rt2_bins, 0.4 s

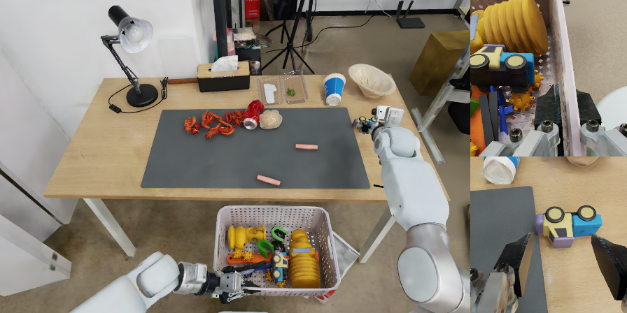R 744 -445 103, 82 -16 -55, -18 -98 1, 51. L 214 -29 -18, 4 -82 -57, -99 3 -10, 4. Camera -3 -14 863, 62 5 -78, 2 -100 -5

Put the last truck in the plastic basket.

0 134 125 126 127 127 123 121 128 128 128 128 128 128 255
